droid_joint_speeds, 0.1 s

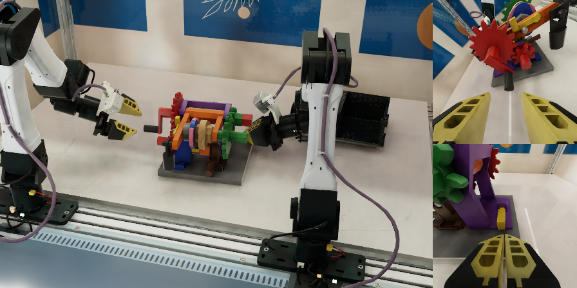R joints 8 127 74 -22 -69 -75, 377 -89 41, -5 94 -34, 100 6 2, 0. L joints 4 89 31 -1 66 89, 280 170 89, 28 -89 -36, -86 -6 -51, 45. Camera -816 -344 756, 82 23 -52, 27 -96 0

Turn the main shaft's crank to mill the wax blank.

[-0.01, 0.01, 0.03, -0.07, 0.01, -0.07, 1.00, -0.01, 0.00, 0.00, 0.00, 0.00, -0.01, 0.52]
